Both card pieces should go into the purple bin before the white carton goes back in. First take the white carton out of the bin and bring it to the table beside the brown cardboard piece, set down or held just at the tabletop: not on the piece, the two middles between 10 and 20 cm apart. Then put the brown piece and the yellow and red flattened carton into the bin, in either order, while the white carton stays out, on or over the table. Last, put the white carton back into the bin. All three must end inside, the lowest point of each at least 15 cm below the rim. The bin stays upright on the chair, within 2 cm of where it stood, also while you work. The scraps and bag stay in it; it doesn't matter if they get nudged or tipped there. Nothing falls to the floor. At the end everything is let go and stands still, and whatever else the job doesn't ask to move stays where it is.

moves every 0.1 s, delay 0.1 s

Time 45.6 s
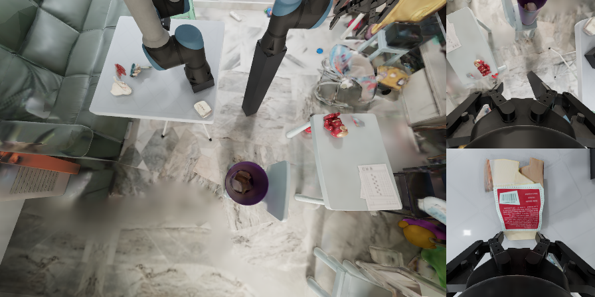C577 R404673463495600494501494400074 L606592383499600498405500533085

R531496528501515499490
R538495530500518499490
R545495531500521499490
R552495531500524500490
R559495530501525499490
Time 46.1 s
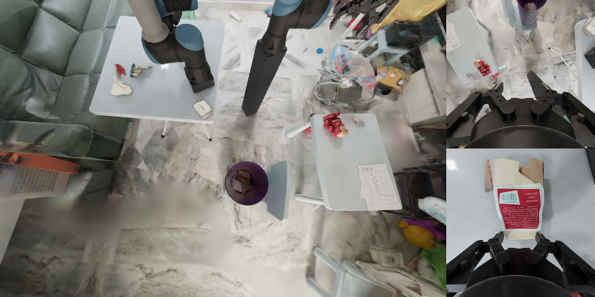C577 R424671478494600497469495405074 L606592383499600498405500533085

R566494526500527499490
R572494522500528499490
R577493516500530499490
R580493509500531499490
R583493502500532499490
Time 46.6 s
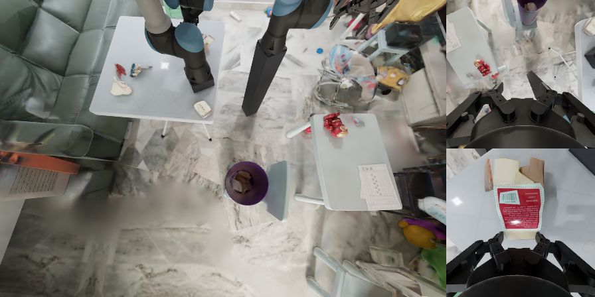C577 R453669486495600499434496425074 L606592383499600498405500533085

R584493494500533499490
R585492485500533498490
R583492476500533498490
R580492468500533499490
R574493461499533499490
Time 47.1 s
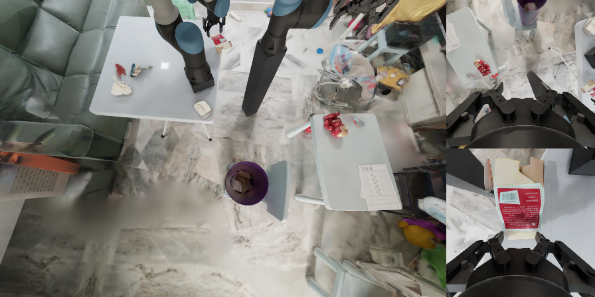C577 R491666479497600502406498467074 L606592383499600498405500533085

R569493454499533499490
R563493449499532499490
R556493445500531499490
R548494443499530500490
R541494442499529500490
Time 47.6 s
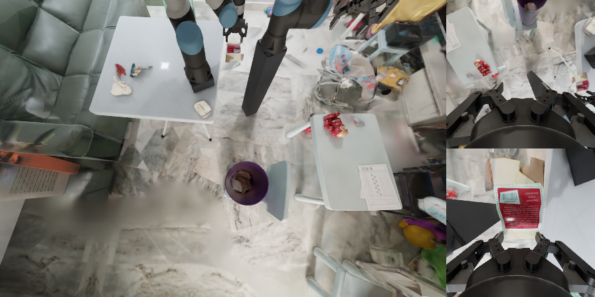C577 R520662454499600501402499520074 L606592383499600498405500533085

R534495442499527500490
R527495444499525499490
R521495447499522499490
R515496452499520500490
R511496457500518500490
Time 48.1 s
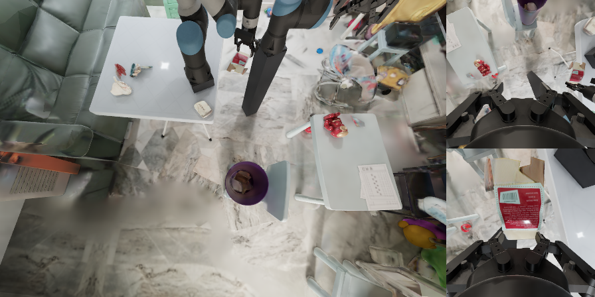C577 R531660432500600500414500551074 L606592383499600498405500533085

R507497463500515500490
R505497470500512500490
R502499479499509500490
R501500487500506500490
R500500494
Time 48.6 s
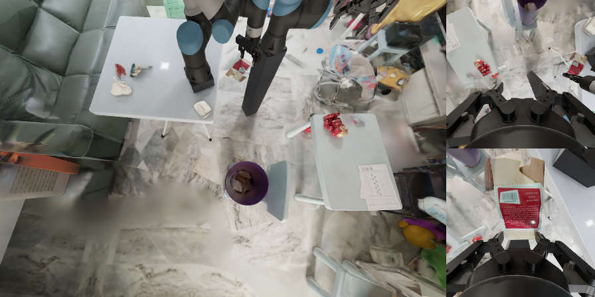C577 R533659420500600500425500566074 L606592383499600498405500533085

hold
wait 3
R503499497
R516497486500504501490
R534495469501509500490
R552494448502514500490
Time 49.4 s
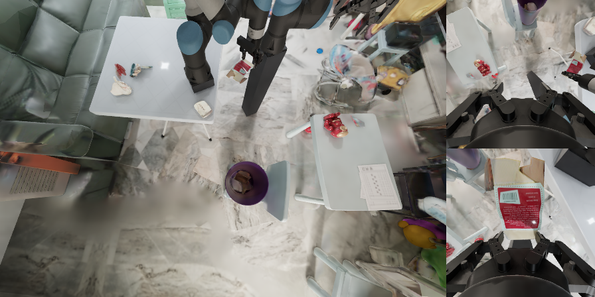C577 R539658415500600501428500569074 L606592383499600498405500533085

R564496426504517500490
R570500403504521500490
R569509381505524499490
R560519361504526498490
R535516404503517499490
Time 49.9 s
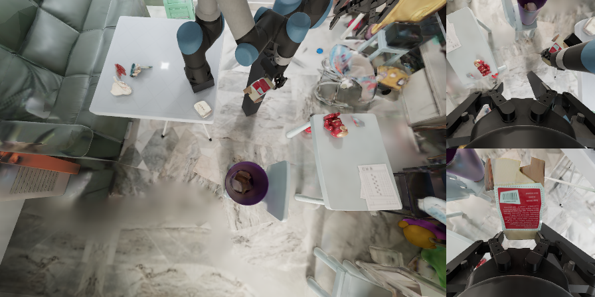C577 R568659370503600507454495589074 L606592383499600498405500533085

R524523395503518499490
R513533377504520498490
R511530388503518498490
R495537390503517498490
R482545382503519498490
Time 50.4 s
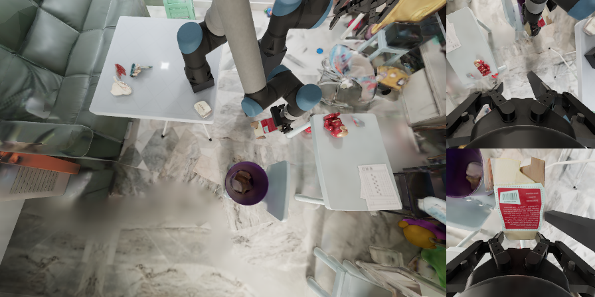C577 R575671325507599510478492597074 L606592383499600498405500533085

R483541394503517498490
R471544404503516498490
R461547406502516498490
R464543416502515498490
R462540433502513499490
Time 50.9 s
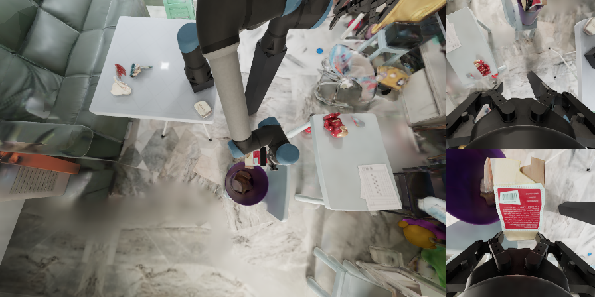C577 R561692275513599511506488599074 L606592383499600498405500533085

R462538441502511499490
R453544433502513498490
R469529461501508499490
R486515484501504499490
R497506496
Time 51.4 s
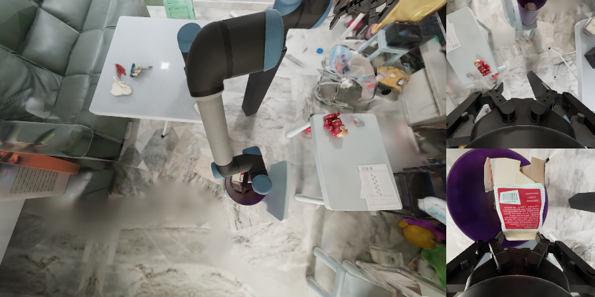C577 R547705255516598510519487597074 L606592383499600498405500533085

R500503500
R500502500
R500502501
R500502501
hold
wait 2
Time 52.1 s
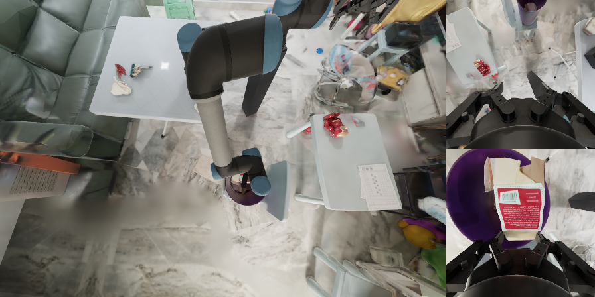C577 R547705255517598511519486597074 L606592383499600498405500533085

hold
R501508496
R503529487499503502490
R505559475498505503490
R506587469498508504490
R506606471498509504490
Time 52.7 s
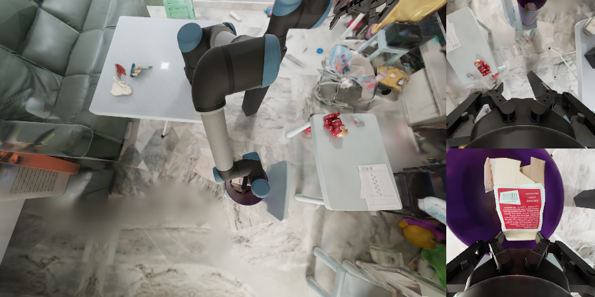C577 R548722248514599508525488596074 L606592383499600498405500533085

R504612479498510505490
R502608489498510505490
R500589496498508504490
R500560501499505502490
R500528502
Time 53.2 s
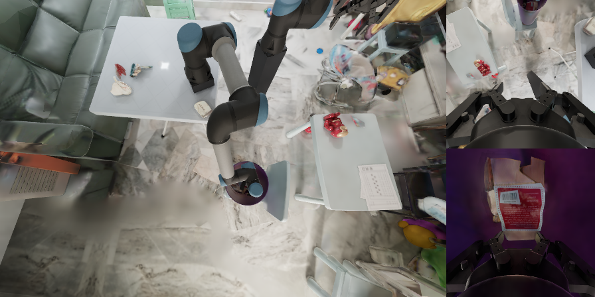C577 R549766242509599504538493592074 L606592383499600498405500533085

R501507501
hold
hold
hold
R501499500500500500514
R501499500500500500511
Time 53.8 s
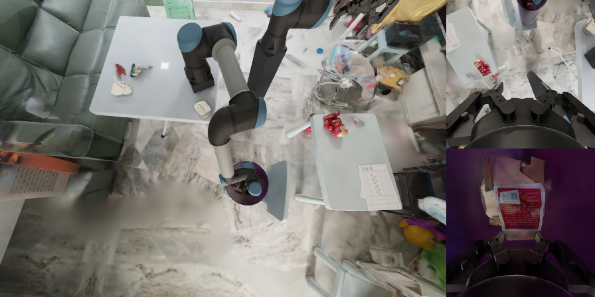C577 R549768243509599504539493592074 L606592383499600498405500533085

R500499499500500500511
R500499499500500500505
hold
hold
hold
